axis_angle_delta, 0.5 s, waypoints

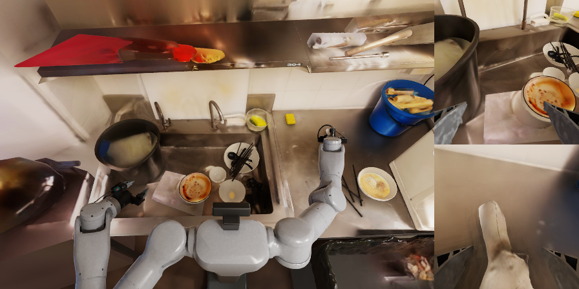R 633 -603 180, 69 -43 -59, -29 -90 32, 68. L 259 395 334, 76 -34 -56, -40 -92 1, 78. Camera -157 21 1302, 55 3 -83, 1 -100 -3

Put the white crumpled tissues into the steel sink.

right position: 0.5 0.2 0.0; rotation: -0.07 -0.83 0.56 0.5; gripper: 5.8
